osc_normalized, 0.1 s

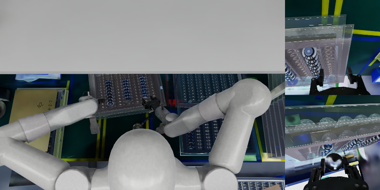R 399 -19 119, 65 40 -64, -37 91 19, 40. L 395 255 125, 40 5 -91, -13 99 0, 52. Camera 36 4 1222, 33 0 -94, -1 -100 -1

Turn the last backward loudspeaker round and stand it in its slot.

[0.009, -0.012, -0.007, -0.027, -0.019, -0.041, 0.32, 0.000, 0.000, 0.000, 0.000, 0.000, 0.000, -0.48]
